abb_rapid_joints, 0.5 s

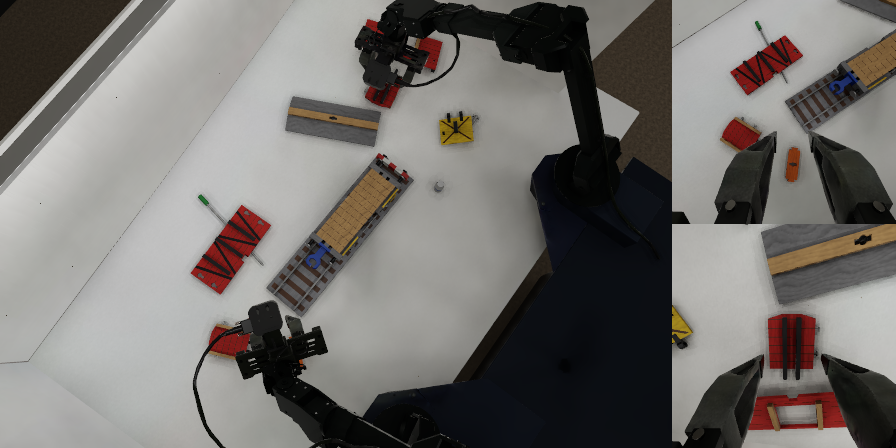R joints -5 35 3 11 56 -112, 446 -290 51, -4 17 -98, 98 21 -1, 65. L joints 13 -14 57 -51 33 89, 298 273 161, 47 -33 -82, -58 -81 0, 36. Camera 177 251 1280, 13 -17 -98, -80 -60 0
T_ROB_R: MoveAbsJ [-4.9,34.9,2.5,10.6,56.2,-111.6], vmax, fine, tool0;
T_ROB_R: g_MoveTo 65.0;
T_ROB_L: MoveAbsJ [12.8,-14.1,56.8,-51.2,33.0,88.6], vmax, fine, tool0;
T_ROB_L: g_MoveTo 36.2;

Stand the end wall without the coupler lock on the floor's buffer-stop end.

T_ROB_R: MoveAbsJ [-4.1,37.5,3.7,11.2,52.3,-111.8], vmax, fine, tool0;
T_ROB_R: g_MoveTo 64.8;
T_ROB_L: g_MoveTo 35.7;
